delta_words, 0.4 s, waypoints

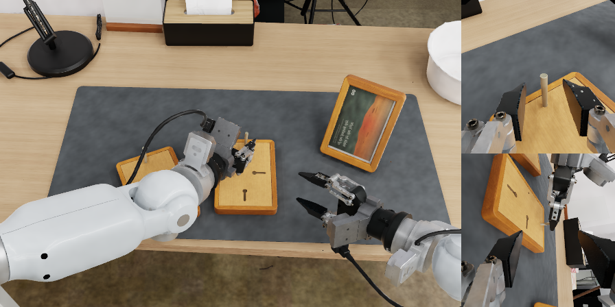R 129 748 496, -73 26 63, 0 -92 38, 55. L 30 787 642, 43 44 79, 87 2 -49, 38. Camera 841, 0 79 61, 100 0 0

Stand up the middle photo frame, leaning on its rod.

R down 1 tipaway 0 open 1 L right 3 down 8 away 8 tipaway 0 close 38
